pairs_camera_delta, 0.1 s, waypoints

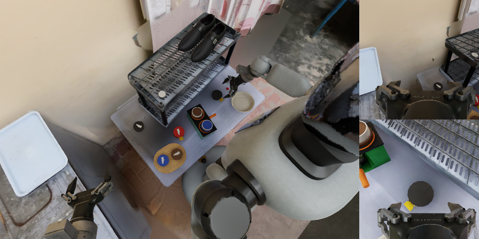R 278 -184 1163, -46 30 83, 2 -94 35, 102. L -293 177 603, -23 -53 82, 96 -26 11, 102. Camera 1091, 0 -34 -94

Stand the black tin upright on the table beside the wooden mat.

R: position x=-12 y=+8 z=+0 rotation rx=+0.5 ry=-0.5 rz=-1.1
